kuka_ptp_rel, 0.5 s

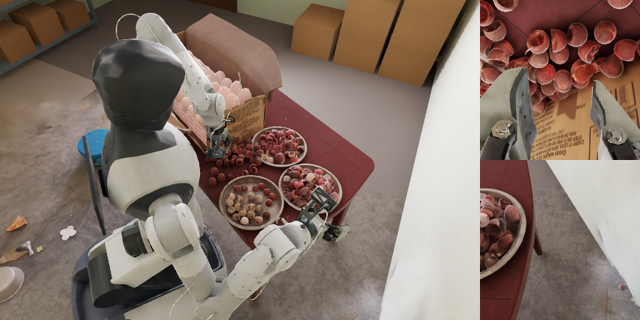R joints -80 -58 120 -130 -35 -7 77, 458 -344 288, 93 25 -27, 26 -97 -3, 126. L joints 123 53 -131 -136 16 -36 -39, 283 149 161, 16 -3 -99, -83 54 -15, 37. Camera 3 -717 1123, 25 61 -75, 93 -38 0

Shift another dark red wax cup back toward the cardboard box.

L: PTP_REL {A1 -11.30, A2 8.45, A3 -5.28, A4 17.74, A5 -37.42, A6 -5.40, A7 -3.86}
L: GRIP(76.5)
